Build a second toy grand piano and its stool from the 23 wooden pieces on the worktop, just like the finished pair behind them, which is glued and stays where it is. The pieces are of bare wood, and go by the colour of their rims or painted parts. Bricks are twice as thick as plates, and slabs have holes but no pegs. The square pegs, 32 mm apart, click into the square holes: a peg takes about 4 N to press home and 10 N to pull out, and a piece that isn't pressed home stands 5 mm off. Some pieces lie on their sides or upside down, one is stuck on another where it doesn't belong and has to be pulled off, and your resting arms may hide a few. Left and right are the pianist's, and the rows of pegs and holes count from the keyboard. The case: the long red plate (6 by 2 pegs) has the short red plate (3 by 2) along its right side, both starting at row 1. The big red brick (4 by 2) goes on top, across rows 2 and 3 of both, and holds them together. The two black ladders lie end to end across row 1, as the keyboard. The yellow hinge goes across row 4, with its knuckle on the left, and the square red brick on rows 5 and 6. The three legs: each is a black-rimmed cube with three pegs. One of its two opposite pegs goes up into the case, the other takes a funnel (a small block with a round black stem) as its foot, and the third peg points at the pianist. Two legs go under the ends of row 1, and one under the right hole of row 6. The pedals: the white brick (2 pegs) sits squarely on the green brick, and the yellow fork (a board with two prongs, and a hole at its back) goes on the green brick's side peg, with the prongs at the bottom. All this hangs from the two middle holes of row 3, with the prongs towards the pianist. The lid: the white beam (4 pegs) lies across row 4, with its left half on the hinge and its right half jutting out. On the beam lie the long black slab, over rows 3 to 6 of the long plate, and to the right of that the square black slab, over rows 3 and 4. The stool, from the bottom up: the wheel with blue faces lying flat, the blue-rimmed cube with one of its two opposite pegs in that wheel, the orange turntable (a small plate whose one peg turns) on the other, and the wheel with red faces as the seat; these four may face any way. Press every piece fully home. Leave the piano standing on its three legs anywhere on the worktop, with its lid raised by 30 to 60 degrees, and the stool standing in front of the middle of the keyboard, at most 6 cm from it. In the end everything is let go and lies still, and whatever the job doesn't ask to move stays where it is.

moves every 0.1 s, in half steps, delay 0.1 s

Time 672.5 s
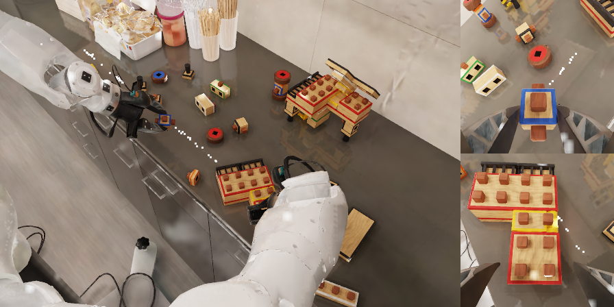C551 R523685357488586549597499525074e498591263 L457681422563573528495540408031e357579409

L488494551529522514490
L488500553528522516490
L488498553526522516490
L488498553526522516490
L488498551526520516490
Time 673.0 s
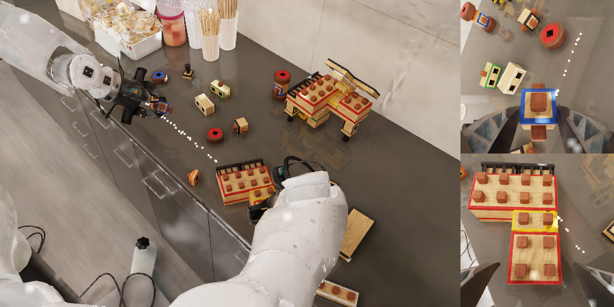C551 R523685357488586549597499525074e498591263 L454680434559573533470558425031e360574406

L488498551526520516490
L488498551526522518490e517492493
L488500553526522518490e517494495
L488500553526522518490
L487502550525522519490
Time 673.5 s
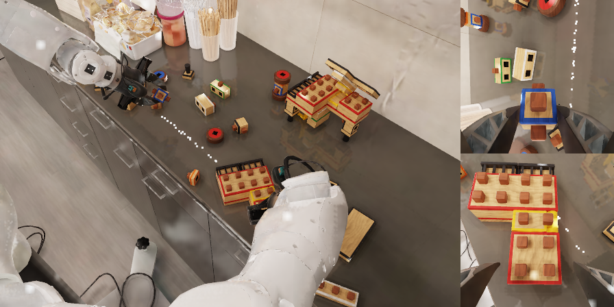C551 R523685357488586549597499525074e498591263 L452679447556573539447567449031e366571403

L487500550526522518490
L487500550525522519490
L486502552523522519490
L488500551523522519490
L486500552524522521490
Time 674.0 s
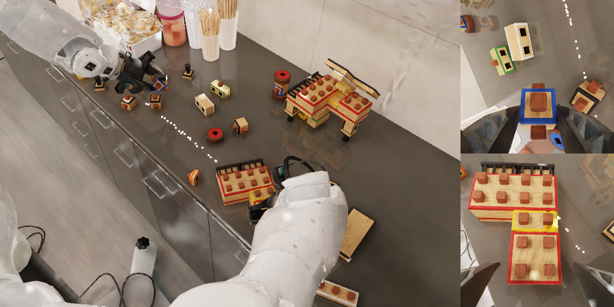C551 R523685357488586549597499525074e498591263 L449680459552573544427565478031e373569401

L488498551524522521490
L486500552523522519490
L487500550522522521490
L486500552524522521490
L488498551522522521490
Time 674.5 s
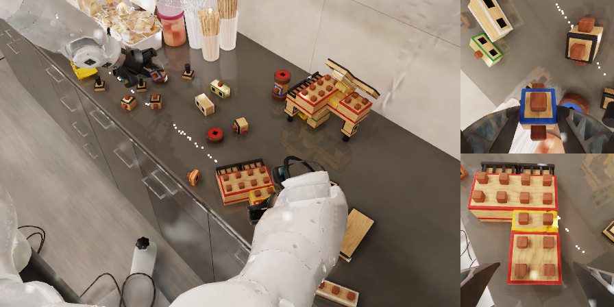C551 R523685357488586549597499525074e498591263 L446680472548573549414551508031e381570400

L487500550522522523490
L488498551522522523490
L489500549522522523490e519518507
L489506549522522523490e518522510
L489510549522522523490
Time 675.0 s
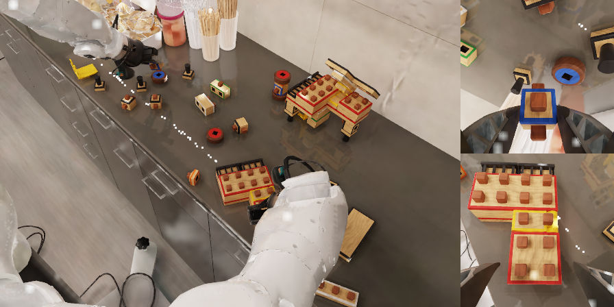C551 R523685357488586549597499525074e498591263 L443680485544572553411529535031e388574401

L490520541520522522490
L493522532517518519490
L495520521512512513490
L498518512510510508490
L498518506506506506490
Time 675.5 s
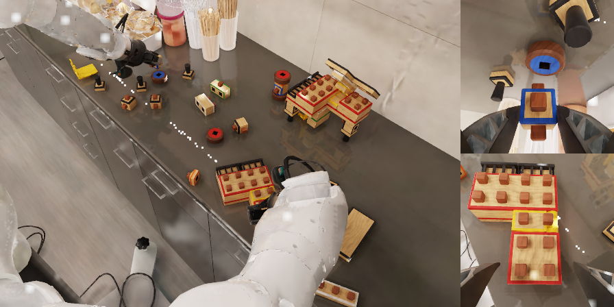C551 R523685357488586549597499525074e498591263 L441685493541571557415508551031e394580403

L497518503504504506490
L501512504504504506490
L499514504504504506490
L499514504505504504490
L497516503504504506490
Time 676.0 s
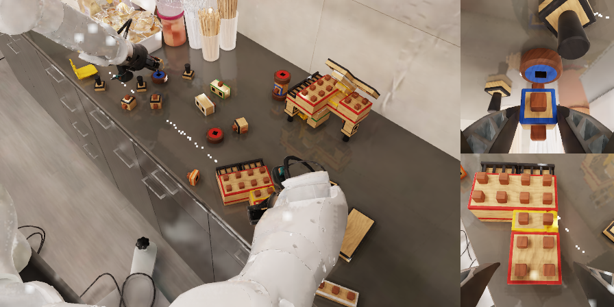C551 R523685357488586549597499525074e498591263 L441689493540570558416502555031e397583403

L497508501
hold
hold
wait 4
L501504503499502497490
L501508503
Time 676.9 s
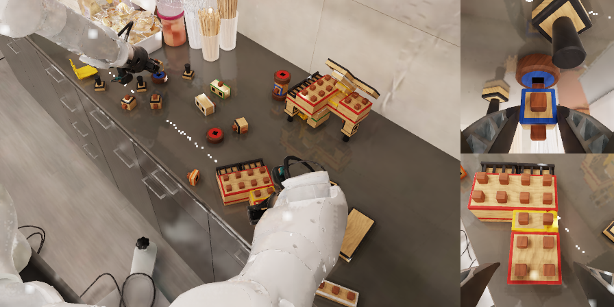C551 R523685357488586549597499525074e498591263 L441691493540570559417500557031e398585403

L499510502
L501506498
L503506499
L503510499
L502512501
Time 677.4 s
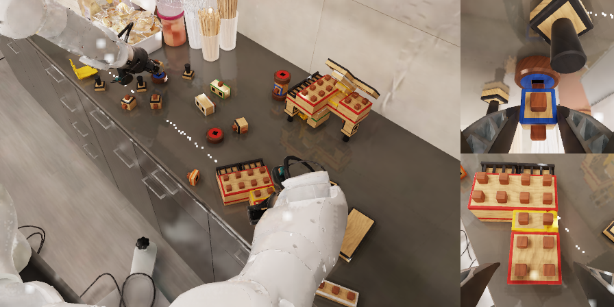C551 R523685357488586549597499525074e498591263 L441692494541570558418500557031e398586404

L502510501
L501512498
L499516496497500501490
L498516495
L498516495
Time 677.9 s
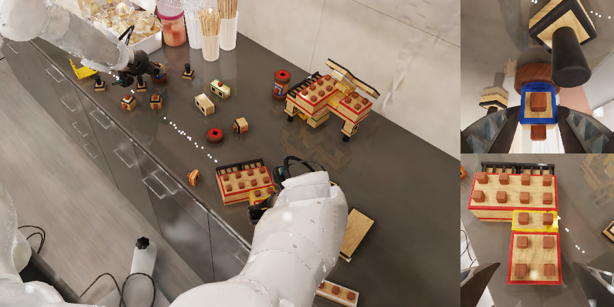C551 R523685357488586549597499525074e498591263 L441694494540571558418500557031e398588405

L496518492
L496520492496500501490
L496516492
L496516492
L498510495
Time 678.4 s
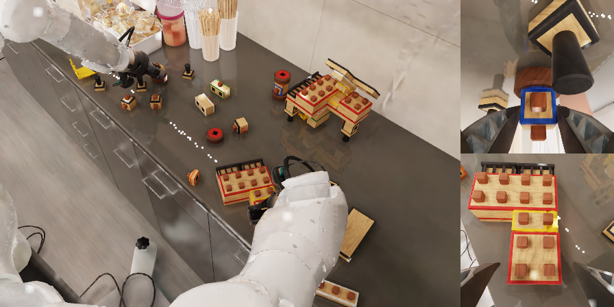C551 R523685357488586549597499525074e498591263 L441695494541570558418500557031e398589405

L499506496498498499490
L501502498
L503500499500500500490
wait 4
L501500498500500500514
L501500498500500500514
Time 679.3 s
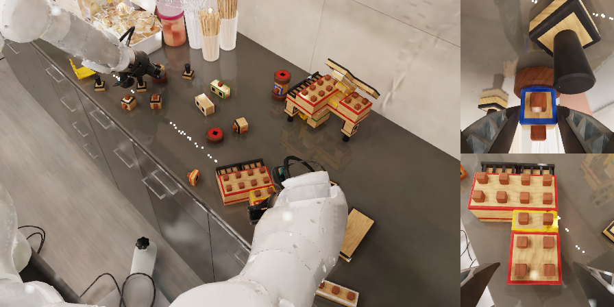C551 R523685357488586549597499525074e498591263 L441695494540571558418500557032e398589405

L500500500500500500511
hold
hold
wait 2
L493478489
L485458478
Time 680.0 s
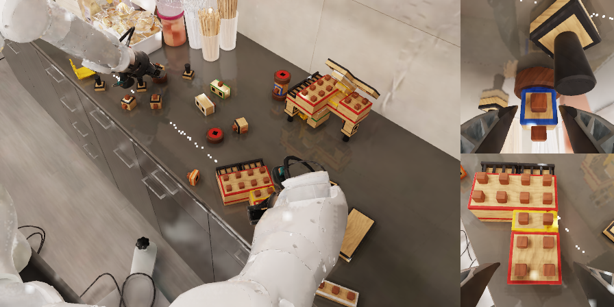C551 R523685357488586549597499525074e498591263 L441695493540571558418500557043e398588405

L479450476
L476454472
L486474485
L493496495
L494504498
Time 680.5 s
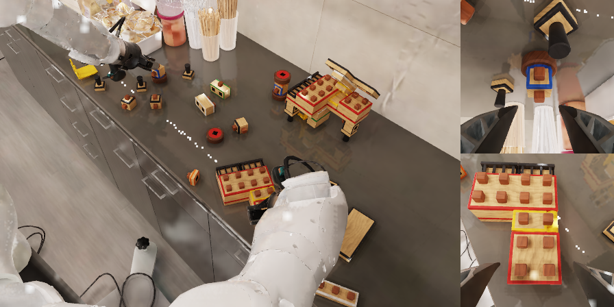C551 R523685357488586549597499525074e498591263 L438684489541570559418500557043e395577400

L496504499
L496504499
L498502499
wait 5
L508502477489492494500
L515502452479486486500
L526496439474482482500
L522500438472480482500
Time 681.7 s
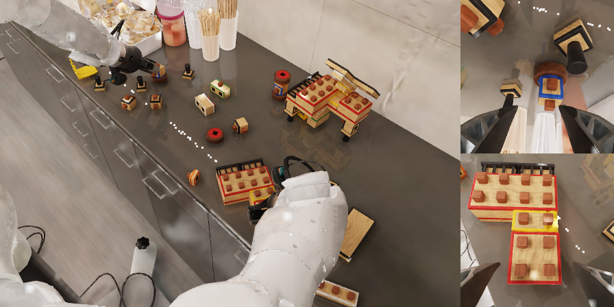C551 R523685357488586549597499525074e498591263 L439685484541573555415508552043e394576399

L526498437472480482500
L523500436472478484500
L527496435472480484500
L525498435471480486500
L526498437473478486500
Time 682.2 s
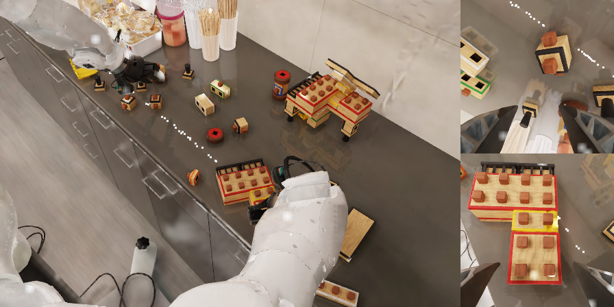C551 R523685357488586549597499525074e498591263 L445685466542580542410534526043e387570398

L527498435473478486500
L525498435470478487500e470494506
L524498437470478489500e469496508
L527496435472478488500
L527496435472478488500
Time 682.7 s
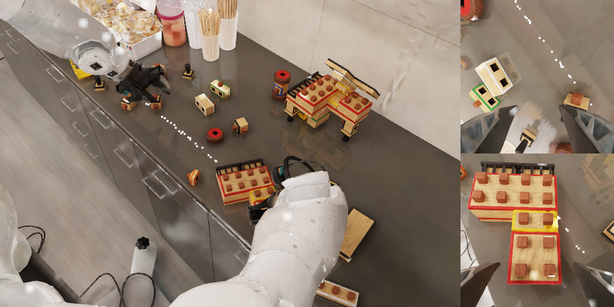C551 R523685357488586549597499525074e498591263 L451686449543585530412547496043e382568398

L525498435471478492500
L524496437471476492500
L526496437471476492500
L524498437472476494500
L525498435472476494500
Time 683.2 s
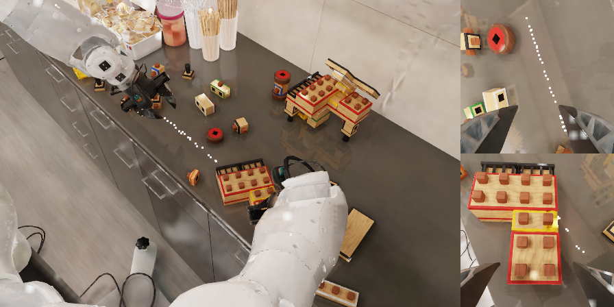C551 R523685357488586549597499525074e498591263 L457685433545588516420547463043e378568400

L524500432470478494500e484514516
L523500436470478496500e485516518
L523500436472476496500
L525502435471476498500
L523506434471476498500
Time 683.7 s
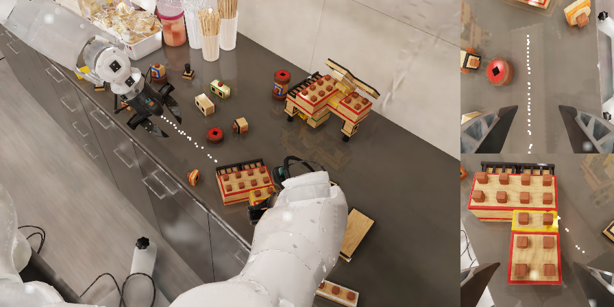C551 R523685357488586549597499525074e498591263 L462686416546589503434536435043e377571402

L524506437471476498500
L523508436470478500500
L522508442474480501500
L520506454478482501500e502526518
L515504463483486500500e498524518
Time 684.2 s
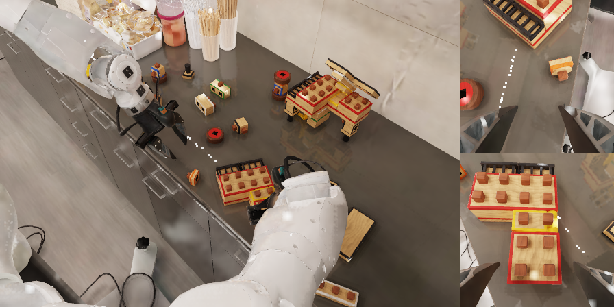C551 R523685357488586549597499525074e498591263 L468689400546588490450516415043e379576405

L509500480490492499500
L509500482492494499500
L509502480491492501500
L509502480491492501500
L508500484493494502500
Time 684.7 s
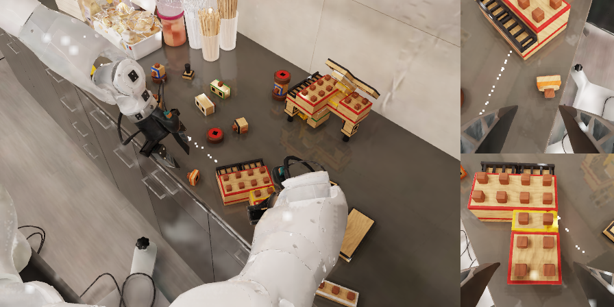C551 R523685357488586549597499525074e498591263 L470690394546587485457507410043e379579408

L505500487493496502500
L507500487494496500500
L507502486494494500500
L507500487494494500500
L503498492
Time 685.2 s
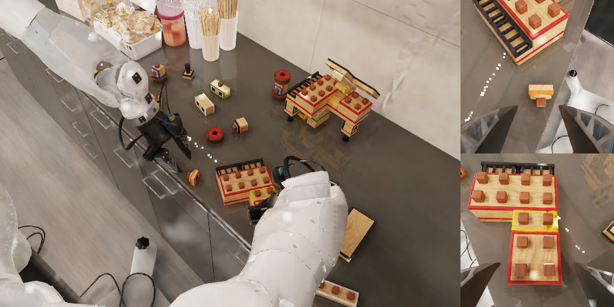C551 R523685357488586549597499525074e498591263 L471690391546587482462501407043e381581408

hold
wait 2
L508518496
L513532494
L513534494
L512522496
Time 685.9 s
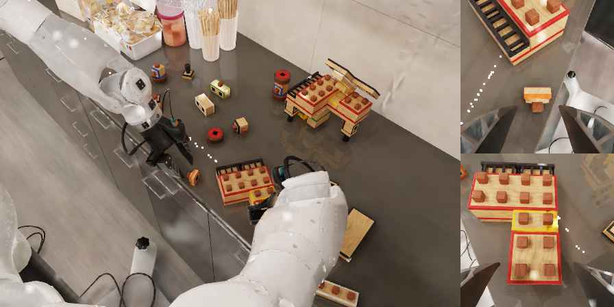C551 R523685357488586549597499525074e498591263 L473695389546587481463500407043e384583409

L510518497
L510516497
L507516498
L507514498
L507512498
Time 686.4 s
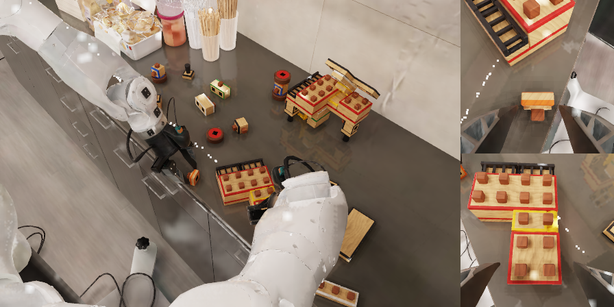C551 R523685357488586549597499525074e498591263 L475699389546587481463500407043e387586409

L507512498
L505510498
L504506499500502500460
L504502499500502500460
L503500499500500500470
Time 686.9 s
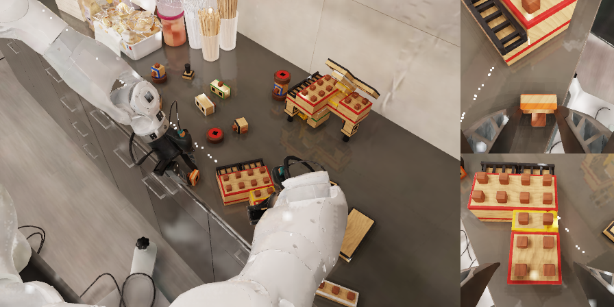C551 R523685357488586549597499525074e498591263 L476702389546587481462500407031e389588409

L501500498500500500470
L501500498500500500470
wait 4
L499478502503502499490
L499456502505504498490
L495450526517512495490
L486460546527520495490
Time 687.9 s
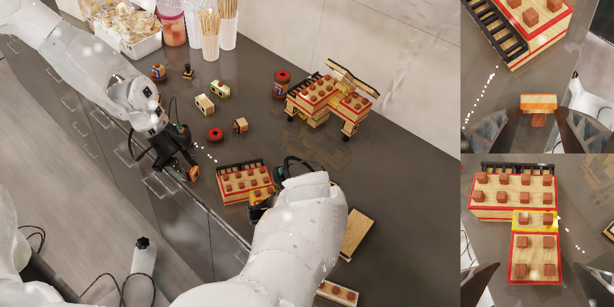C551 R523685357488586549597499525074e498591263 L476696389547587483459504409031e387585408

L478476562531520496490
L477486564531520496490
L477490566531520496490e472488501
L476490568530520498490e471492503
L476492568530520498490
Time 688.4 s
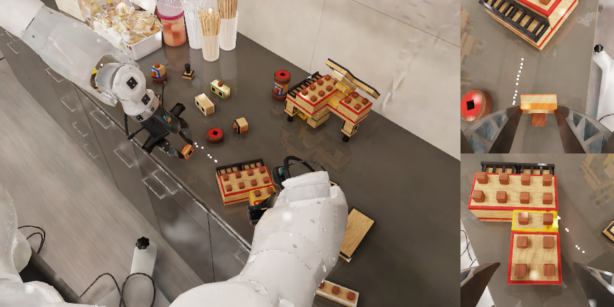C551 R523685357488586549597499525074e498591263 L471691405548588499443530424031e381578406

L477490566532520499490
L476492568532520501490
L477490566531520502490
L476490568533520503490
L479490567533520503490e489492496
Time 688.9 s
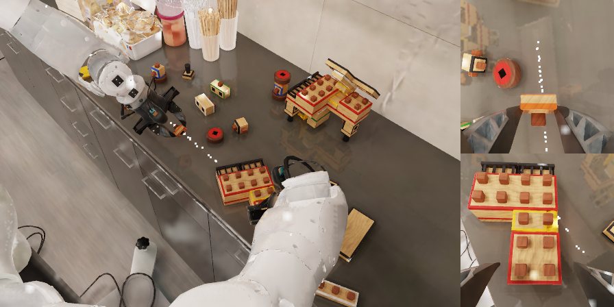C551 R523685357488586549597499525074e498591263 L465688422550586515430549448031e378574404

L476492568530520504490e490494499
L476490568530518504490
L477488570532518505490
L478490569533520508490
L477490570533518508490
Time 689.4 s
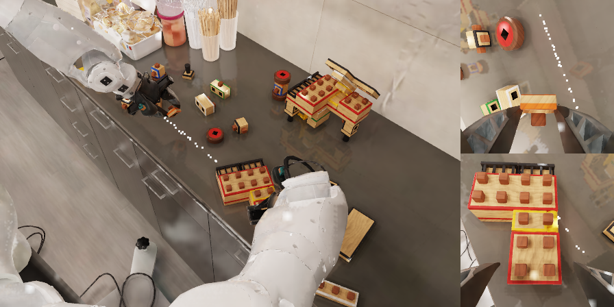C551 R523685357488586549597499525074e498591263 L460686439550581530421557479031e378572403

L476488568533518508490
L475488570533518509490
L475488570533518509490e504502499
L477488570532516511490e506504502
L474492567532514511490
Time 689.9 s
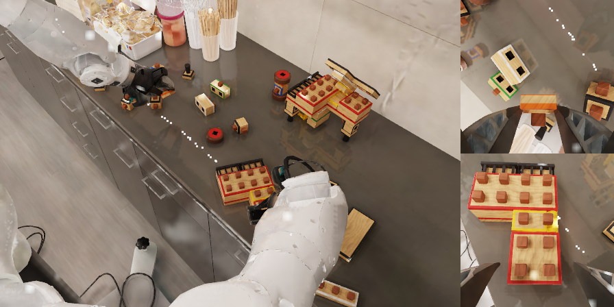C551 R523685357488586549597499525074e498591263 L454683456551574544415552511031e381571401

L475490570534516512490
L474494567531516513490
L475490570531514513490
L475490570533514516490
L475490570533514516490
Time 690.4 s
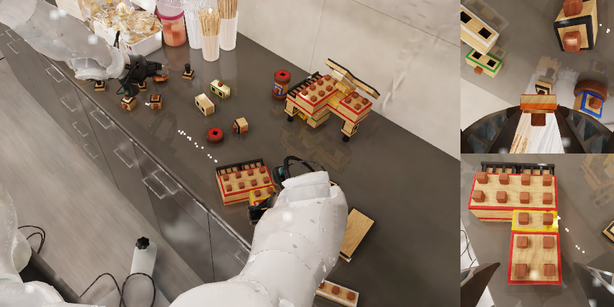C551 R523685357488586549597499525074e498591263 L449681472551565556414537534031e385572401

L477490566531512515490
L484492541519506511490
L488494534516506510490
L486494540520508509490
L484496541520506509490
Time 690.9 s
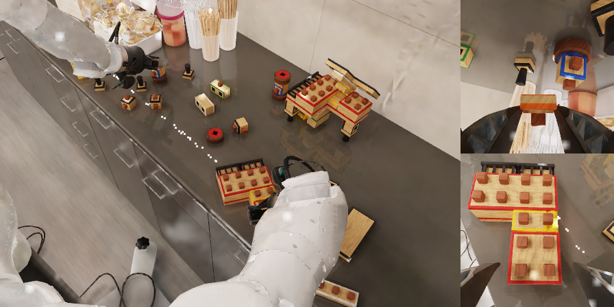C551 R523685357488586549597499525074e498591263 L445679486550556566415516550030e391576402

L488498528512504508490
L493504521509504505490
L493508519509502505490
L493512514507502505490
L495508513507502505490
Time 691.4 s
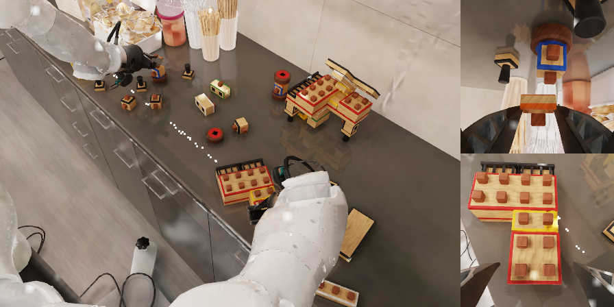C551 R523685357488586549597499525074e498591263 L443681492549552570416506555030e394581403

L493508513505502504490
L493508513508502503490
L493508514508502503490
L495506509
L497498508
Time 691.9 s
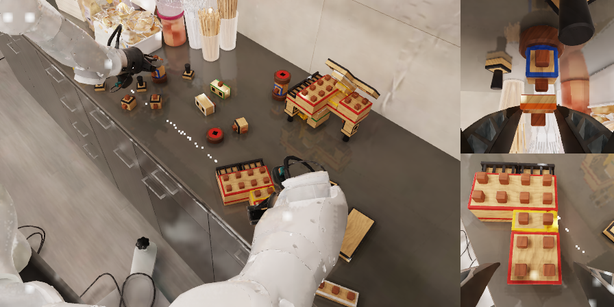C551 R523685357488586549597499525074e498591263 L442683494549550571417501556030e396584404

L497498503
L497498503
L497498503
L497498503
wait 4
L498502499
L498506499
L499506497
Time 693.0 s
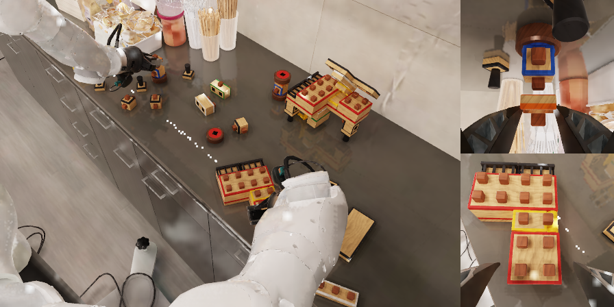C551 R523685357488586549597499525074e498591263 L442683495549550572417500556030e396584404

L499508497
L501510498
L501512498
L503510499
L504510501
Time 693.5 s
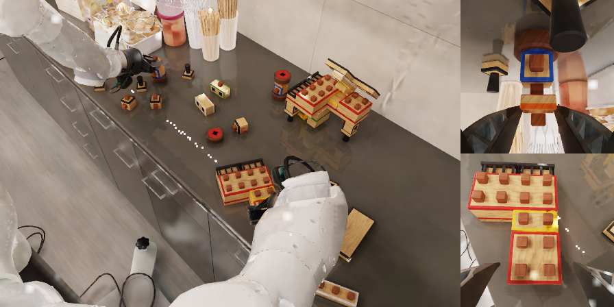C551 R523685357488586549597499525074e498591263 L441685495549550572417500556031e396586405

L503514499497498501490
L498520495
L500516494
L498518493497500501490
L496522492
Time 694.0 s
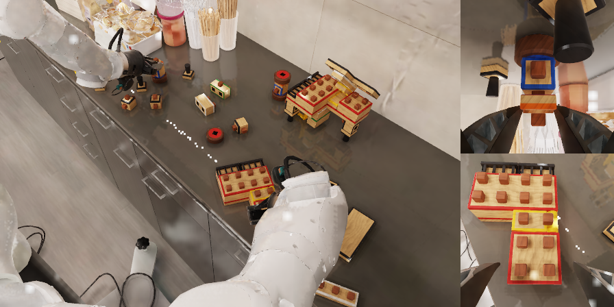C551 R523685357488586549597499525074e498591263 L442687495549550572417500556031e396587406

L494524492
L494520492
L496516492
L498510495
L499504497
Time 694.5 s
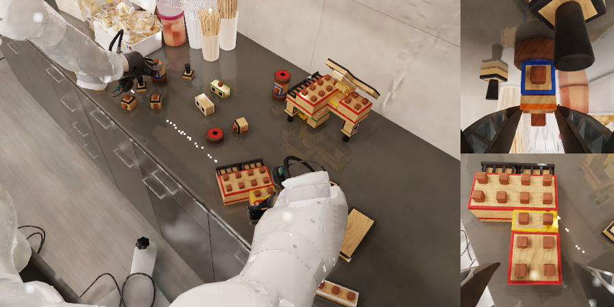C551 R523685357488586549597499525074e498591263 L442688495549550572417500556031e396588406

L501502498498500499490
L502498501
hold
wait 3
L501500498502500501514
L501500498502500501514
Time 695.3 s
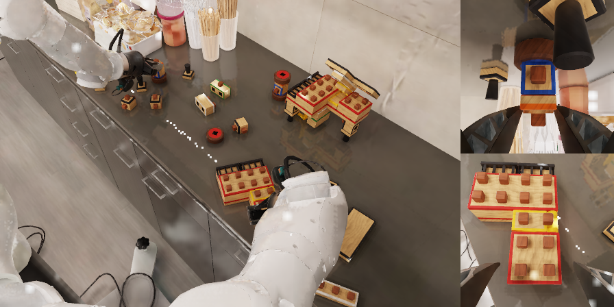C551 R523685357488586549597499525074e498591263 L442687495549550572417501556031e396588406

L501502498500500500512
hold
hold
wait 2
L490484486
L480464472
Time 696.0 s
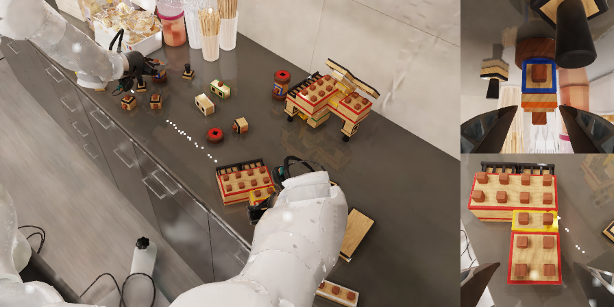C551 R523685357488586549597499525074e498591263 L441687494549550572417501556044e396587405

L475454468
L473458467
L483476481
L494492494
L498500499
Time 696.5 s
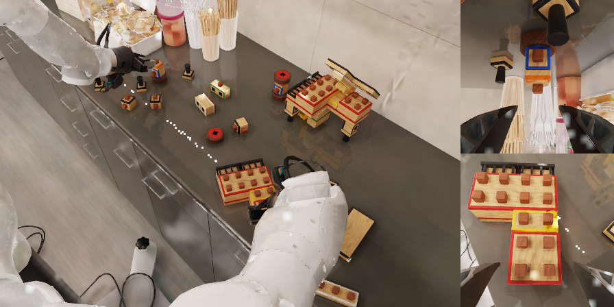C551 R523685357488586549597499525074e498591263 L437679488549550572417501556044e393577401

hold
L501496503
hold
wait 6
L514504479495498502520
L528508461490496503520
